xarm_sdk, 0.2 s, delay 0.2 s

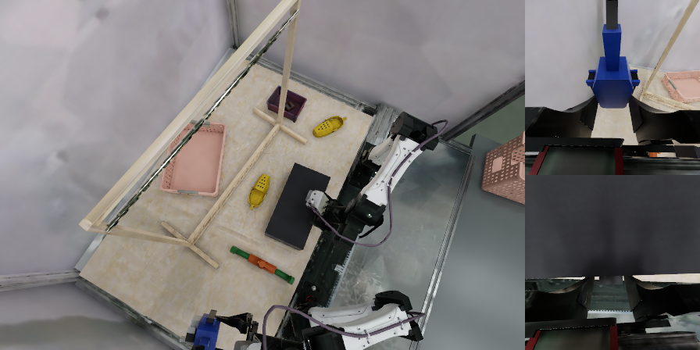R 91 -13 68, 60 5 -80, 5 -100 -2, 62. L 220 410 305, 95 30 -3, 30 -95 0, 62. Camera 206 209 1007, 14 -27 -95, -89 -46 0
right.set_servo_cartesian([90.7, -13.1, 67.7, -178.2, -36.8, 1.9])
right.set_gripper_position(597)
left.set_servo_cartesian([220.0, 409.5, 304.8, -177.9, -88.2, 15.3])
left.set_gripper_position(597)

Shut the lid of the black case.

right.set_servo_cartesian([94.7, -1.4, 141.2, -178.1, -37.7, 6.1])
right.set_gripper_position(602)
left.set_servo_cartesian([220.0, 409.4, 304.7, -175.3, -88.2, 12.6])
left.set_gripper_position(208)
